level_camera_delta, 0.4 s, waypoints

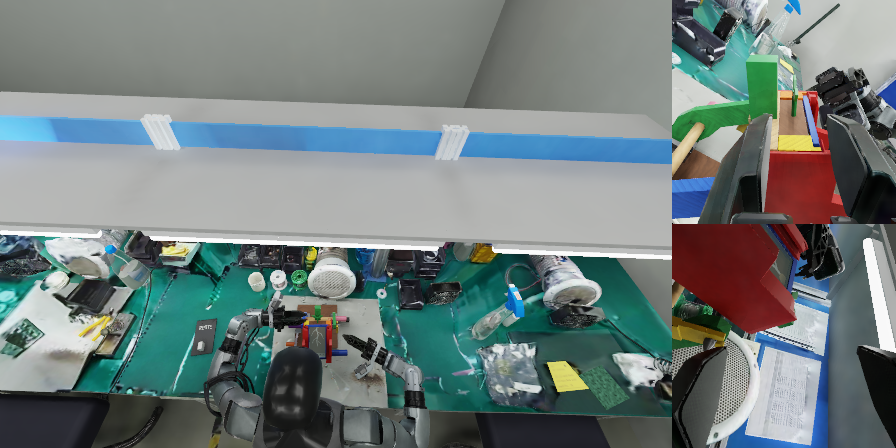R 56 901 284, -88 1 48, -15 -95 -26, 71. L -91 894 342, 100 -1 2, 1 -61 -80, 31. Camera 1090, 2 76 64, 100 -2 0

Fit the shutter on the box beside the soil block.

R500500500500500500501 L475502500501498502500
